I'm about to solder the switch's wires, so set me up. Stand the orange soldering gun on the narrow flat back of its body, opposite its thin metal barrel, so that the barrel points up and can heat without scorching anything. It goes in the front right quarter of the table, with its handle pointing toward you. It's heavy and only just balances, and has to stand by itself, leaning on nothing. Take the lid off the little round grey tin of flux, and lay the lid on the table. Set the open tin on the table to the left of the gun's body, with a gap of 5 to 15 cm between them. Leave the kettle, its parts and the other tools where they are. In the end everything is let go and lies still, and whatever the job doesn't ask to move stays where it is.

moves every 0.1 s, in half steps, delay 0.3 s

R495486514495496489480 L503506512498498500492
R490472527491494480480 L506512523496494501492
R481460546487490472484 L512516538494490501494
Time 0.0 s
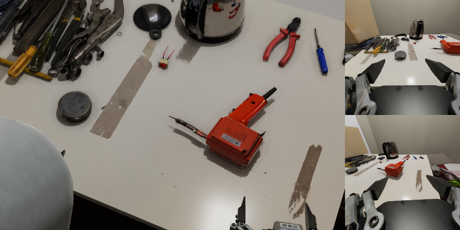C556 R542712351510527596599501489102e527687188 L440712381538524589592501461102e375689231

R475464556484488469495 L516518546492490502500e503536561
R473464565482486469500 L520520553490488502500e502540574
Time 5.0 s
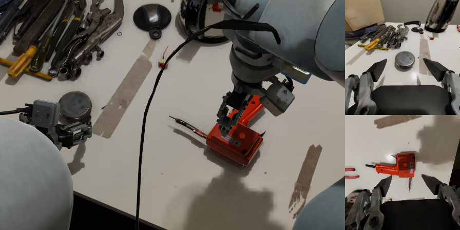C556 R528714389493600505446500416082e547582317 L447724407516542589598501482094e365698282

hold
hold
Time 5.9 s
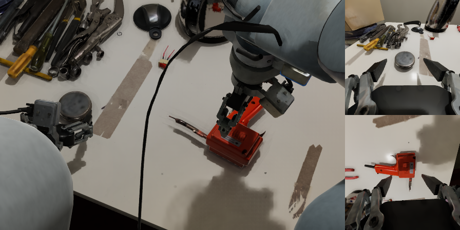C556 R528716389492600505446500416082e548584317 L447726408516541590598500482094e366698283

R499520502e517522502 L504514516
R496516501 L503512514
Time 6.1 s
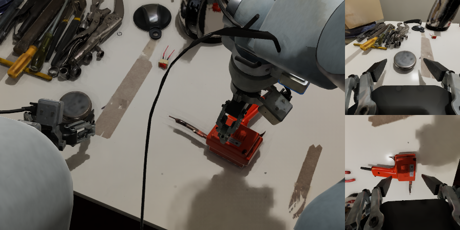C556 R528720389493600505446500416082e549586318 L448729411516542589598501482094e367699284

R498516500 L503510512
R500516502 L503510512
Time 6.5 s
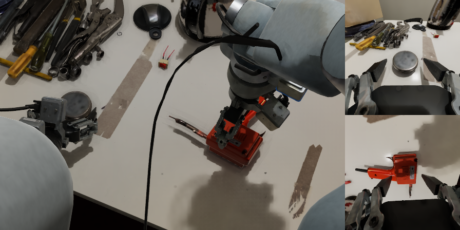C556 R528724389492600505446500416082e551590319 L448731413516542589598501482094e369699286

R499506502 L503504505
hold
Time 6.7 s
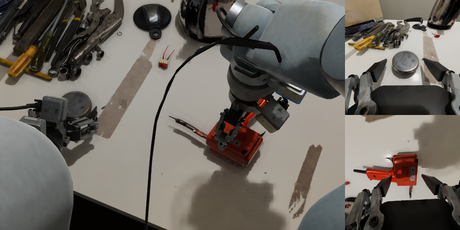C556 R528726388492600505445500416082e551591320 L448732415516542589598501482094e369700287

hold
hold
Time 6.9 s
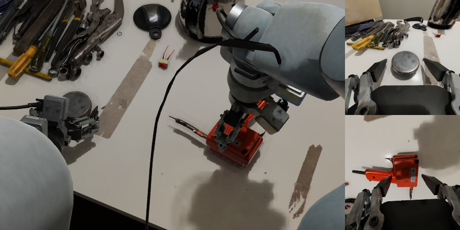C556 R528727388492600505445500416082e551592320 L449733415516542589598501482094e370700287

hold
hold
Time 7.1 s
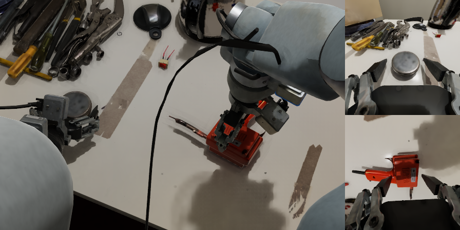C556 R528727389492600505445500416082e551592320 L449733416516542589598501482094e370700288

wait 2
R500500500500502500460 L500500500500500500464
R500500500500502500460 L500500500500500500464
R500500498500500500468 L500500500500500500473
R500502498500500500484 L500500500500500500490
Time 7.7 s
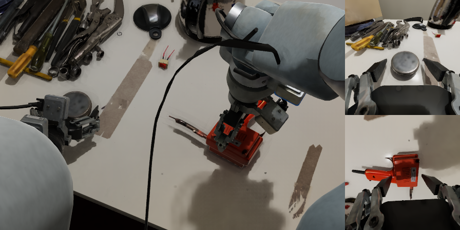C556 R528727389492600505445500416078e551592320 L449733416516542589598501482090e370700288

R501502498500500500484 L500500500500500500490
R501502498500500500484 L500500500500500500490
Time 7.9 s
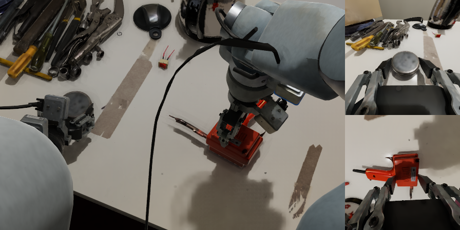C556 R528727389492600505445500416058e551592320 L449733416516542589598501482069e370700288

R501484498502504500490 L500490500
R501468496504508499490 L500478500
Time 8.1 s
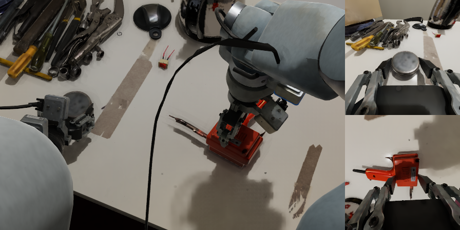C556 R528727389492600505445500416058e551592320 L449733416516542589598501482069e370700288

R500470494508520500490 L503462495
R501474504516530500490 L506452492
R500482498517534502490 L526468471
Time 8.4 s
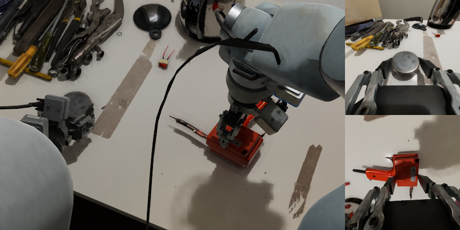C556 R528727388493600505444500417058e552591319 L449732415516542589598501482069e370700288

R496486493515534502490 L542488452501504498490
R494486500509520502490e497476488 L537506458e494498493
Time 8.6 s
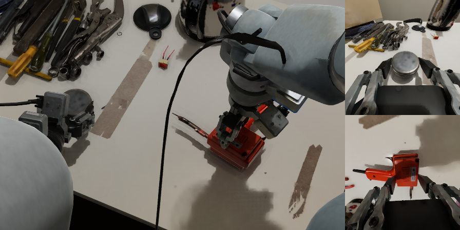C556 R528725387494599509437503423058e554589317 L450729415516542589598501482069e370700288

R496484501509520502490e488472493 L530508457e495498495
R504482507513528501490 L535504452500504502490
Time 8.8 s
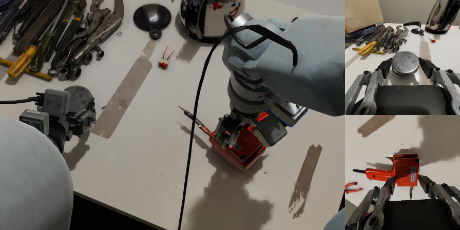C556 R529725386495599515427507432058e558588314 L452725412516541590598501482069e371700287

R509484504510520499490 L537504460
R501486504509522504490 L531510459
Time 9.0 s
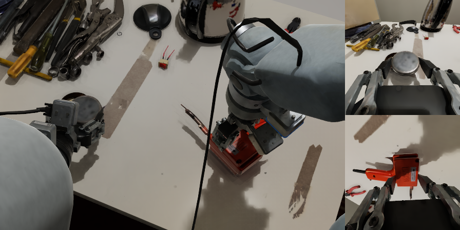C556 R527725384495598518422507438058e559587313 L455727408518542589598500481069e371701286

R498484507512532505490 L534510454500502500490
R502484508510536506490e503488489 L536528456
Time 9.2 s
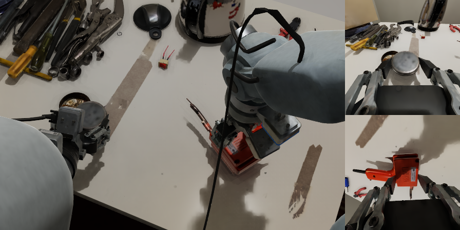C556 R529724384497598521416509446058e559586312 L459727403519541589598501479069e371701285

R501484506508536506490e502490491 L520540472
R505484511508536506490 L503540489
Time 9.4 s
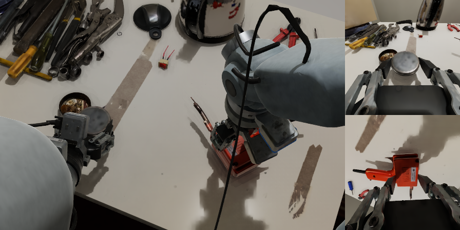C556 R529724383498597524411509455058e560586311 L462727400519541589598501479069e372701284

R507484511506538507490 L500536494
R503484514504538507490 L500520498
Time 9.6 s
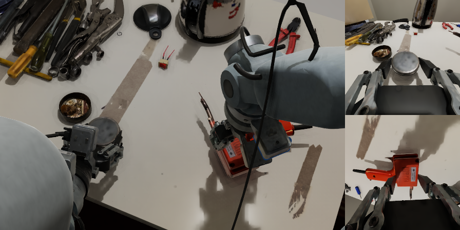C556 R529724382499597526406507467058e561585310 L465730396520541589597500477069e373702282

R503486514502536508490 L500510498
R504488516502536508490
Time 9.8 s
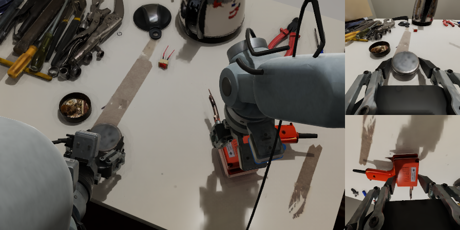C556 R529724382500596527402506481058e561585310 L466733396520541589597500477069e373702282

R508486516501538506490
R508486515501538506490e516514496
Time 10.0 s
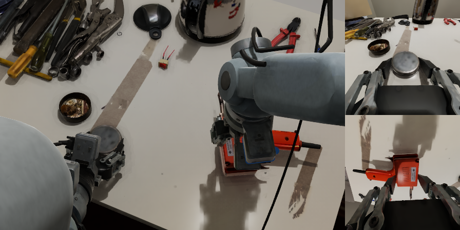C556 R530723382502596527400503495058e562585310 L466735396520541589597501477069e373702282

R506486515502538508490e517516496
R502488516502538508490
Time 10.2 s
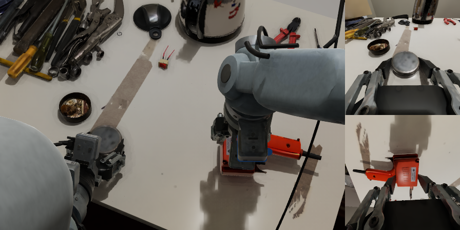C556 R530723382503597525400501508058e562586310 L466735396520541589597501477069e373702282

R504488516500538506490
R504488517500538506490
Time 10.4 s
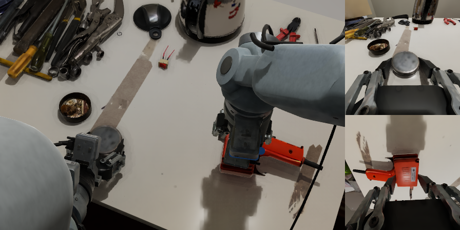C556 R531723382504597524402499522058e563587310 L466735396520542589597501477069e373702282

R504488517501538506490
R504488517501538506490
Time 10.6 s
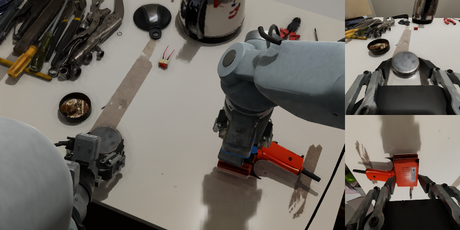C556 R531723381505597523407496536058e564589310 L466735396520542589597501477069e373702282

R503488514499538504490
R506490515499538504490e511520501
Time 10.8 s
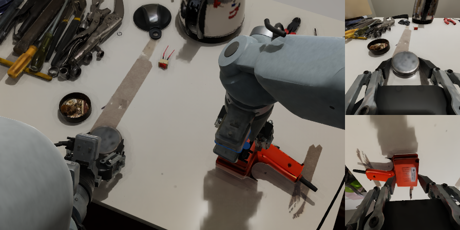C556 R532723382506598521413495548058e564590310 L466735396520542589597501477069e373702282

R504490516499538504490e513520501
R501490514500538506490
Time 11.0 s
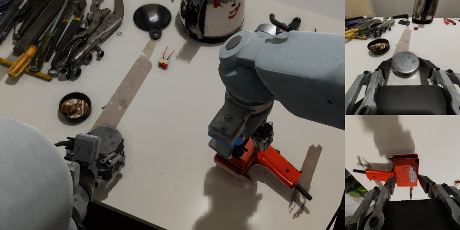C556 R532723382507598519420494560058e565591311 L466735395520542589597501477069e373702282

R501490514500538506490
R506488515501538504490
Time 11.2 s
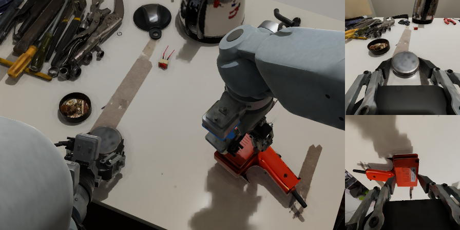C556 R533723382509598516430495571058e565593311 L466735395520542589597501477069e373702282

R505490513499538504490
R505490511499538504490
